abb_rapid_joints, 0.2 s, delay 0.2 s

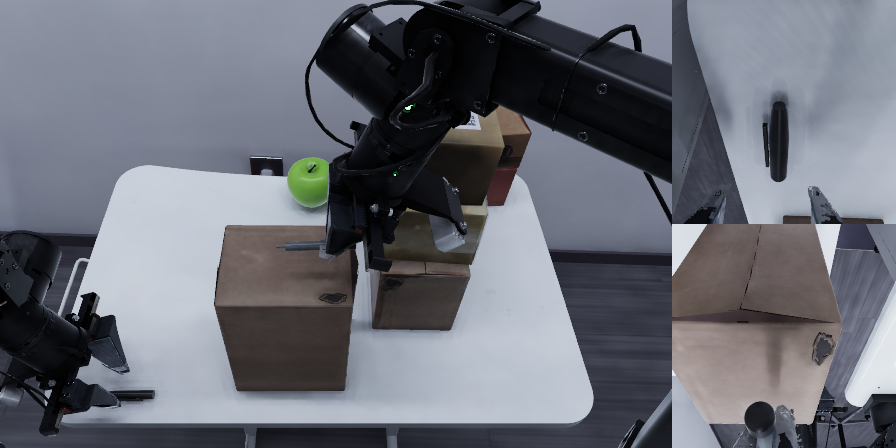R joints 47 95 93 -72 -13 137, 223 -17 270, -1 36 -93, -100 -2 1, 9. L joints 3 84 26 -32 21 -86, 173 247 45, -2 -38 -93, 100 0 -2, 38. Camera -120 -4 698, 65 -3 -76, -2 -100 2
T_ROB_R: MoveAbsJ [47.0,94.8,93.0,-71.8,-13.1,136.8], vmax, fine, tool0;
T_ROB_R: g_MoveTo 8.5;
T_ROB_L: MoveAbsJ [3.2,84.1,26.3,-32.4,21.4,-86.3], vmax, fine, tool0;
T_ROB_L: g_MoveTo 37.8;

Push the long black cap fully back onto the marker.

T_ROB_R: MoveAbsJ [46.8,94.7,92.7,-71.2,-13.4,138.0], vmax, fine, tool0;
T_ROB_R: g_MoveTo 0.0;
T_ROB_L: MoveAbsJ [3.2,84.4,26.2,-32.0,21.4,-86.3], vmax, fine, tool0;
T_ROB_L: g_MoveTo 38.0;
